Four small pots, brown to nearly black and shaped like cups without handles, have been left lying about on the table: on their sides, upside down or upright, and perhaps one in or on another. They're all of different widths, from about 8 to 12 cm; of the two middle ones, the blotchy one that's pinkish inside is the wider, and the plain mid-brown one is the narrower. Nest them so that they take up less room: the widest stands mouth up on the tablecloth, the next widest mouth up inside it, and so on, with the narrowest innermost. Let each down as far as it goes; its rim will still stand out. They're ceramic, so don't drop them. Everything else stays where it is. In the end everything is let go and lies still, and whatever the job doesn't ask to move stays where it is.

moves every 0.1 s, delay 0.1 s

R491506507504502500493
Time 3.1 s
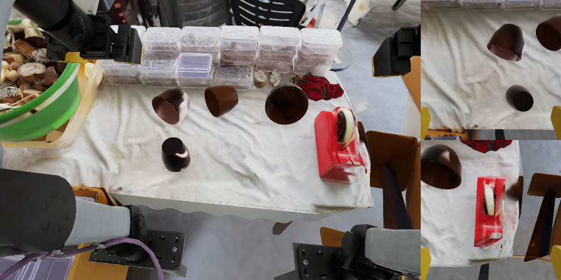C556 R585569327505589545599500488093 L449568342504588548600500492093

R481512513508503501493
R472516520512505501480
R471511526517508500484
R475506530520510500491
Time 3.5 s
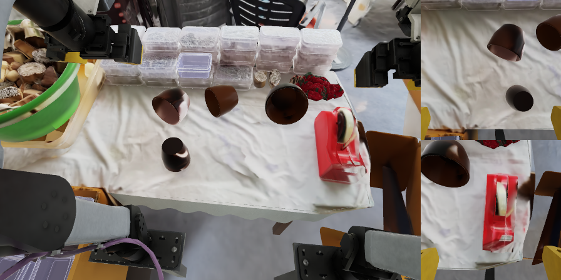C556 R577576329504589546599501490076 L449568342504588548600500492093

R477506533521512500484
R478506534522513501484
R476506535523513501492
R486498528520512501500
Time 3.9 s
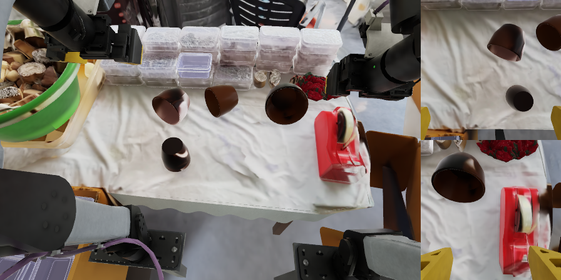C556 R567584335507582556599502485056 L449568342504588548600500492093

R487497529520512502486
R485498530521512502486
R478507530522511502492
R483501524518509502500
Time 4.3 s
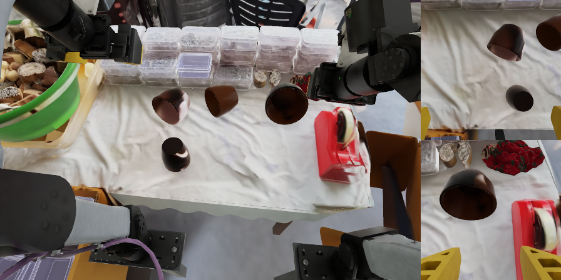C556 R560590341511575565598504479043 L449568342504588548600500492093

R486501526518510502500
R485503529519511503500
R478515529519510502500
R484510523515508502500
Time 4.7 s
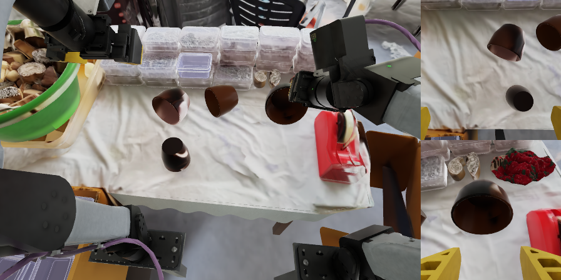C556 R552598346514566573597507475043 L449568342504588548600500492093

R486507523516509503500
R486505525519509503500
R480515526519509503500
R485512520515507503500
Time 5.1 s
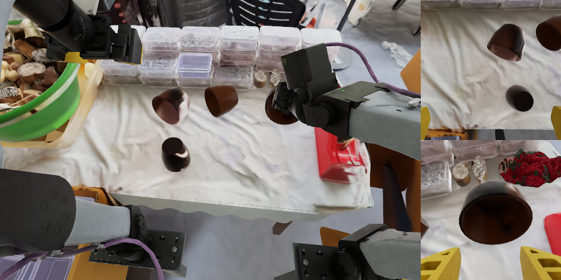C556 R547605351517560578596509472043 L449568342504588548600500492093

R488508520515508504500
R489502520517508504500
R487507519516507504500
R488510515513506503500
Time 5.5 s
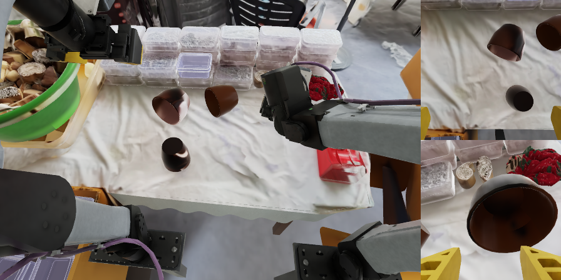C556 R542613355520554582594512469043 L449568342504588548600500492093

R493502512511505503500
R494496512511505503500
R495496510510505503500
R495501508509504502500
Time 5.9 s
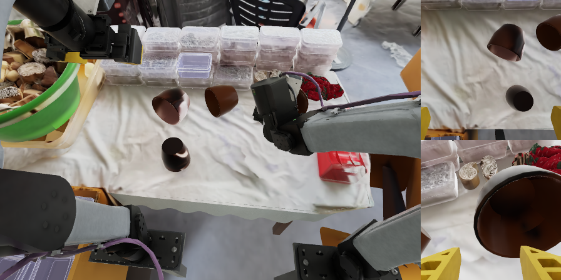C556 R540617357521549585594514468043 L449568342504588548600500492093

R496503506507504502500
R497502505507504502500
R496501506507504502500
R496502505506503502500
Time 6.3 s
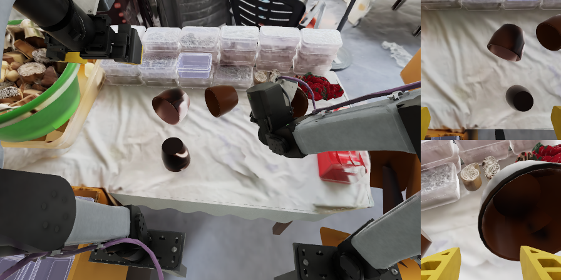C556 R538620359522546586593516467043 L449568342504588548600500492093

R497502504505503501500
R499499503505503501500
R499497502505503501500
R500496502504503501500
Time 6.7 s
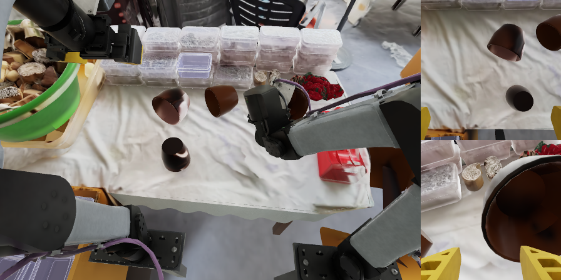C556 R537621359523544587593517467043 L449568342504588548600500492093

R500497501503503501500
R500498501503502501500
R500498501502502501500
hold
